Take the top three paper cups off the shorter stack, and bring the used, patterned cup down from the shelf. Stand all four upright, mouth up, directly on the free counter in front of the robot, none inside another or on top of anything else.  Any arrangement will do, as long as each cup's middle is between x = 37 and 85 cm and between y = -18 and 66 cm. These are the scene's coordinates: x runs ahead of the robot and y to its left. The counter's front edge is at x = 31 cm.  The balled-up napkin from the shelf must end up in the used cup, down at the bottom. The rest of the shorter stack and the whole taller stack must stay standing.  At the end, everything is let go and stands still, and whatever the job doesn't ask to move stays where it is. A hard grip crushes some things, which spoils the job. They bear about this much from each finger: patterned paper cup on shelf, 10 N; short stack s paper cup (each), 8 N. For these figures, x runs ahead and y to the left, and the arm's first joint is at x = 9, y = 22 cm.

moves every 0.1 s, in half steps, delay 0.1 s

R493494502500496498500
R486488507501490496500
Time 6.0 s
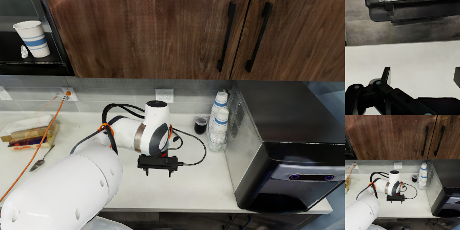C544 R490679348499598482400500506089e448578253

R469470515502476490500
R455454522504464484500
R444436525505456481500
R438426524506452477500
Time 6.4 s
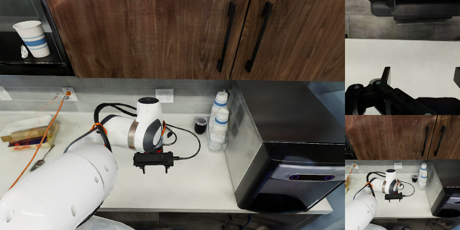C544 R485677351505598483400504495089e448579252

R439422522506448477500
R441422521506448477500
R443422521506448477500
R443424521506448475500
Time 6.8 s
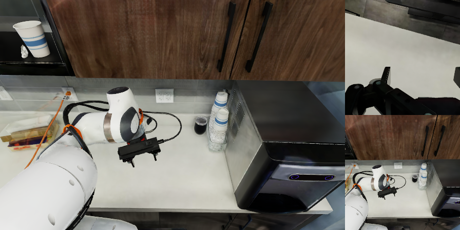C544 R474667357519598489405515471089e448581246

R443424523504448474500
R443424523504448474500
R445424523504448476500
R444424525504448476500
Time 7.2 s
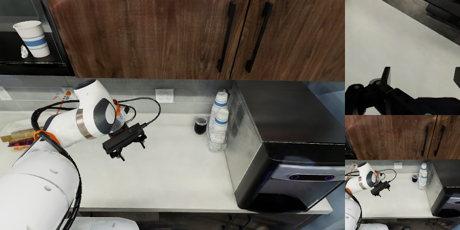C544 R464658361532595498418527449089e450583243

R444424525504448476500
R444424525504448474500
R444422525502448474500
R442422525502450474500
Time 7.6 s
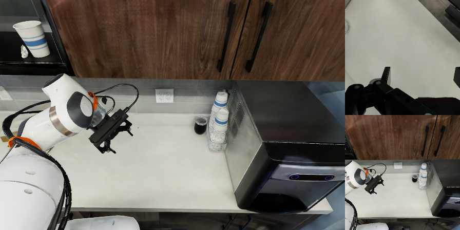C544 R454648366541591511438536430089e452584241

R440420524502450474500
R438420526503450472500
R437420528503452472500
R436422527503452470500
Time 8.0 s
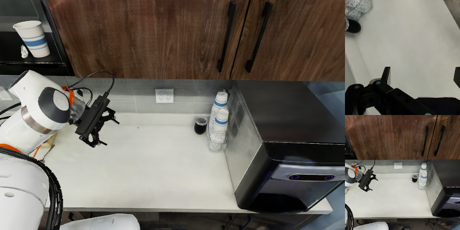C544 R444638371547585525463544419089e454584241

R433422531501452469500
R428422532501452469500
R426420533502454467500
R423420535502454467500
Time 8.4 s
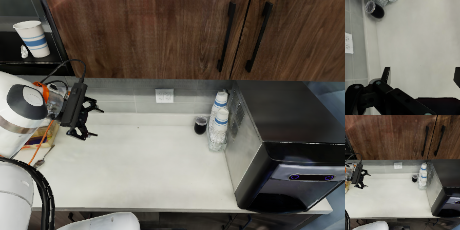C544 R433627374551577539490550414089e456584242

R419420536502456467500
R417420535502456467500
R415418537502456466500
R413416536502456466500
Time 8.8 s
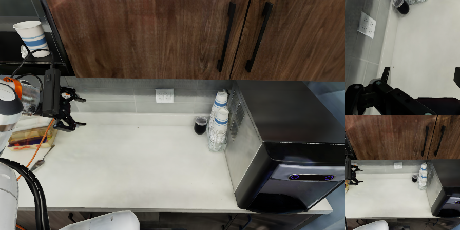C544 R422616378552568552518551416089e455582245

R411416536502456466500
R409414535503456464500
R407414535503456464500
R403414534505456462500
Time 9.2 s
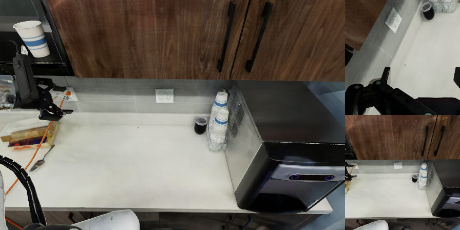C544 R409604382551558564544546423089e454580249

R403414534505458462500
R401414533505458462500
R401414533503458464500
R401412533503458464500
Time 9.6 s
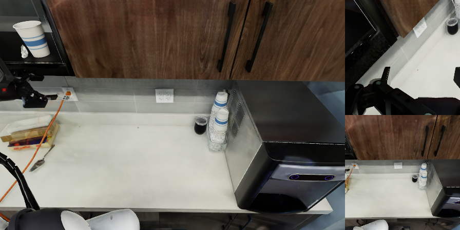C544 R395592385545546576568538437089e452578253

R401412533505458464500
R400412531505458462500
R406418537505458462500
R413422542505458462500
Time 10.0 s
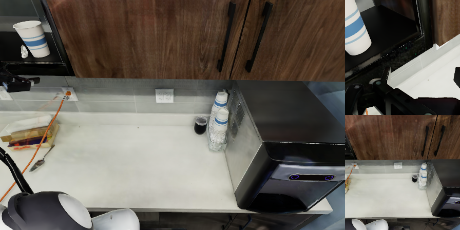C544 R382580389535537586585525454089e451576258

R441438553504464466500
R465456559503470472500
R486468558503476478500
R493476552502480482500
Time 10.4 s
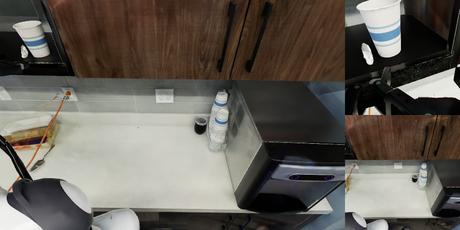C544 R373572396525530592595511471089e450575262

R495480538501484486500
R495484530503486488500
R494486523502488490500
R497488522502490492500
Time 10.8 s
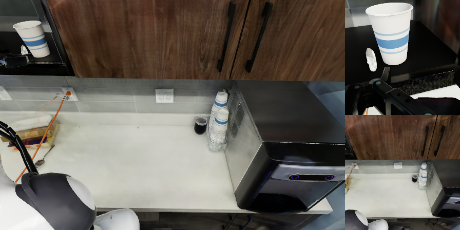C544 R373570402520528594597505477089e450574264

R499490522502490492500
R501490523502490492500
R501490521502490492500
R501494515501492494500
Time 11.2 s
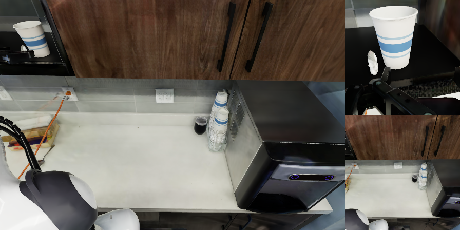C544 R373569404518527595598502481089e450574265

R498496510501494496500
R497496503
R498496501
R498496501
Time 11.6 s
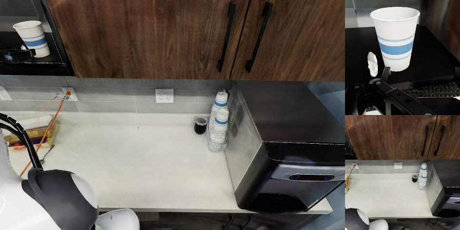C544 R373569406517527595598500483089e450574265

R500496502
R500496502
hold
hold
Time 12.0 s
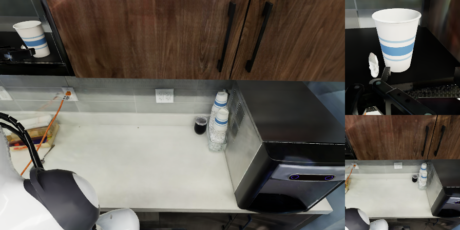C544 R373569406516526595599500484089e450574265

hold
hold
R496504509500498500500
R493504521500496500500
R482504547500488500500
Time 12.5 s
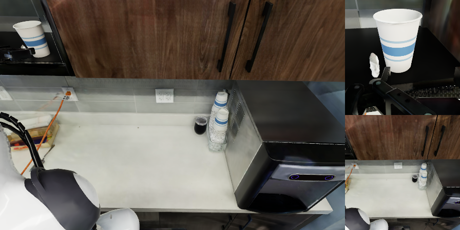C544 R373569406515526595599500485089e451574266

R473504569500482500500
R473504586500482500500
R473502594500484502500
R479500594500490502500
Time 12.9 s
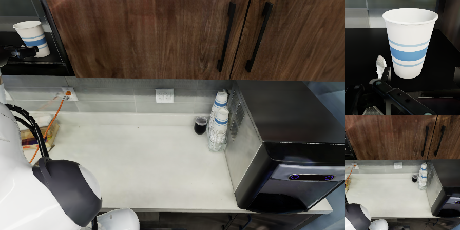C544 R370571415506526596600499494089e450573271

R485496587
R490492566
R492488556
R497486547
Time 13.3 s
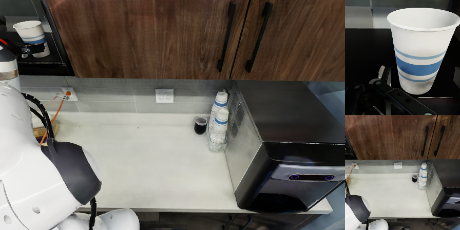C544 R368573426503527596600499497089e447572279

R500484543
R501486539
R502488535
R500488533
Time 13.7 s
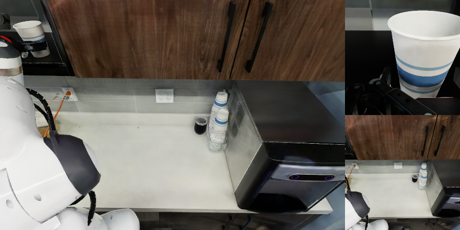C544 R368573430503527596600499497089e446572283

R501488531
R502488532
R503488530
R502488523
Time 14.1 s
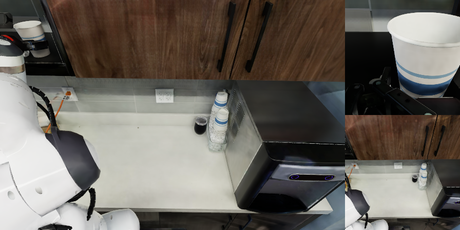C544 R367573433503527596600499497089e445572285

R502488517
R503488513
R503488511
R503486511
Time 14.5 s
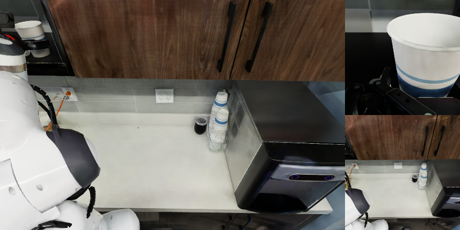C544 R367573435503527596600500497089e444572286

R502488509
R499492506
R495498503
R496500499
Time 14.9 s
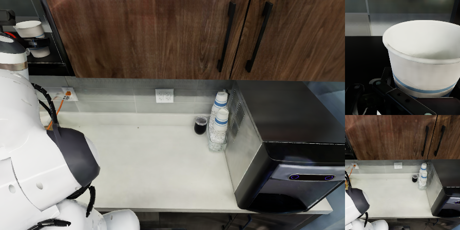C544 R368572436503526596600500497089e444572287

hold
hold
hold
hold
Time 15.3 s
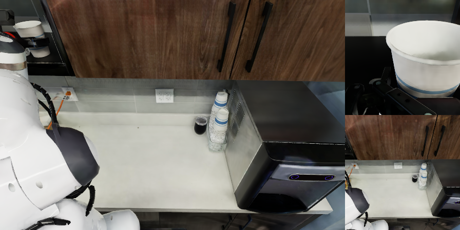C544 R367572436503526597600500497089e444572287

R502502499500500500491
R502502499500500500491
R502502499500500500493
hold
hold
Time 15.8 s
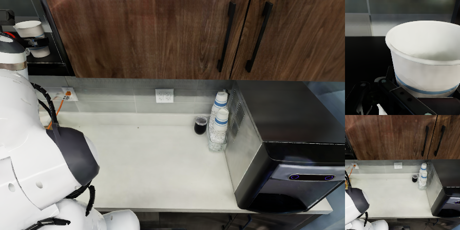C544 R368572436503526597600500497080e444572287

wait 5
R500498498
R500494498
R500482498
R500472498
R500460498
R500452498
R502448499
R502450499
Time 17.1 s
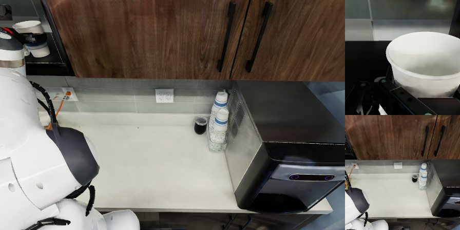C544 R367567436502525597600500498080e444572287

R504450493
R501452486
R499460481
R498466475
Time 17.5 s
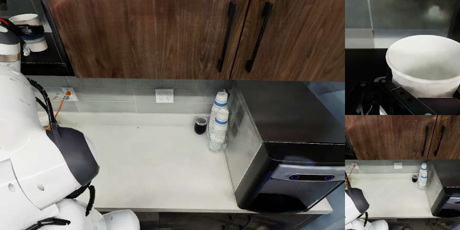C544 R368560435502525597600500498080e444572287

R497480479
R500488484
R500496490
R500498492
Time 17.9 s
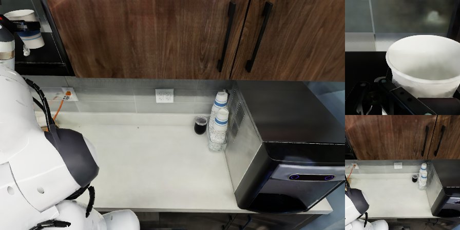C544 R368556433502524597600500498080e444572286

R500500494
R500500494
R500498494
R499498496
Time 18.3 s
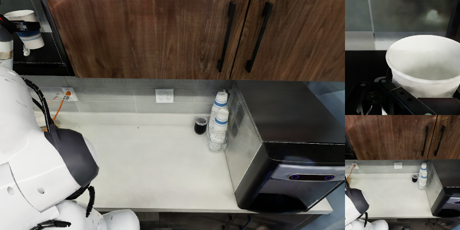C544 R368557432502525597600500497080e444572286

R500498500
hold
R503500503
hold
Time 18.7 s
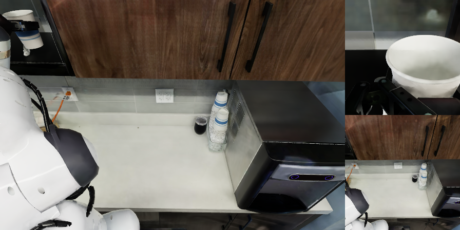C544 R367556432503526597600500497080e444572286

hold
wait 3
R499498487
R500494473
R504492443
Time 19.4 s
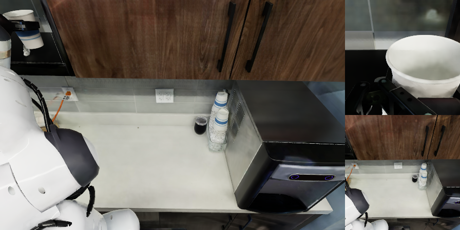C544 R367556432503526596600500497080e444572286

R508488418500504500500
R513494413
R514500402500508498500
R515508397500512498500
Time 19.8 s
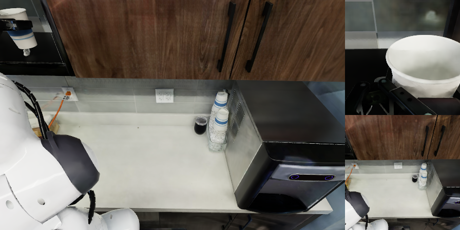C544 R367553423503526597600501497080e446572281

R513514398500514498500
R511522396500516500500
R511530396501518502500
R511530412501516504500
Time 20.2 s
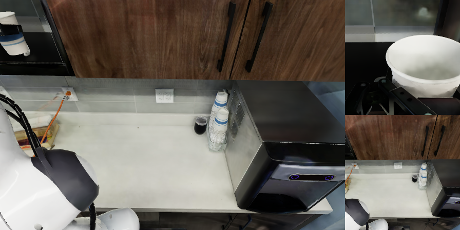C544 R367553409508527596600498492080e448572273

R510550426503514505500
R512568437503514503500
R512566453503512503500
R513578466505508503500
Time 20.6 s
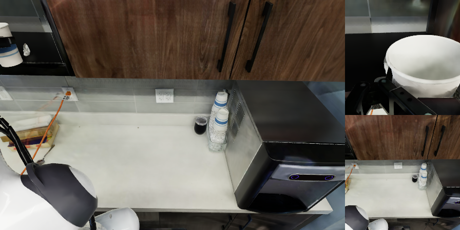C544 R366559399513528595599498487080e450574267

R512584476505506503500
R513592483507506504500
R508596485508504502500
R505596489510502502500
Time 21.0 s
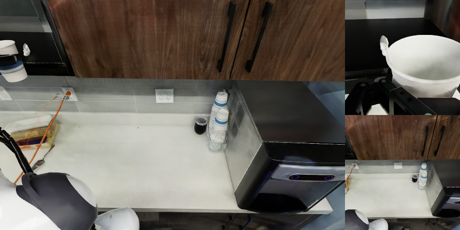C544 R367572396516530594599498484080e451574263

R504596491510502502500
R504568491512500503500
R504568491512500503500
R504572491512500503500
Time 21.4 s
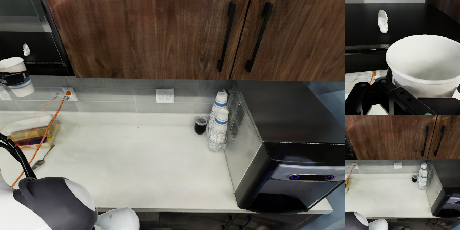C544 R366586395516530594599498484080e451575262

R504584491510500502500
R506566493510500502500
R505566495510500502500
R505570497512500503500
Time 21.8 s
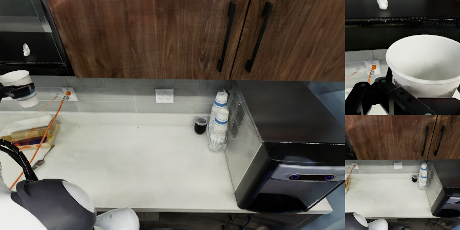C544 R366598394516530594599498484080e451575261

R505582497512500503500
R504566499510500502500
R504570501510500502500
R501574502508500502500
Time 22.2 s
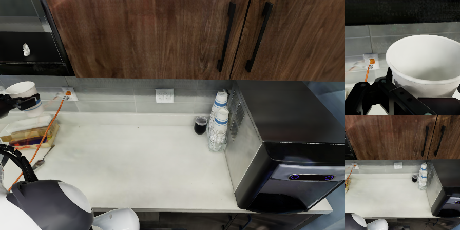C544 R366609393517529594599498483080e450575260

R497586503508500502500
R497570505508498502500
R494574507507498504500
R496578507507498504500
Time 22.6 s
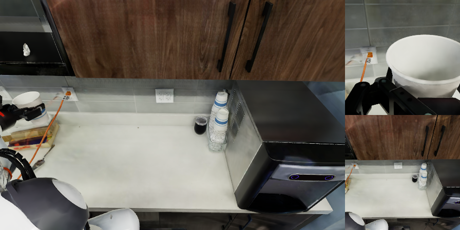C544 R366620392517529594598498483080e448575261

R494590507507498504500
R494572507505498503500
R494576509505498503500
R494580509505498503500
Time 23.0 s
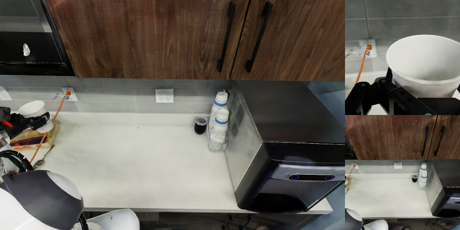C544 R366631392517528594598498483080e446574264

R496592509505498503500
R496574507505498503500
R498576510505500503500
R498578510507500504500
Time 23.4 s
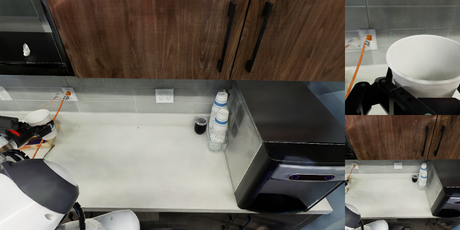C544 R366643392516529594599498483080e443573269

R496588509507500504500
R496572509505500503500
R494578509505500503500
R493580511505498505500
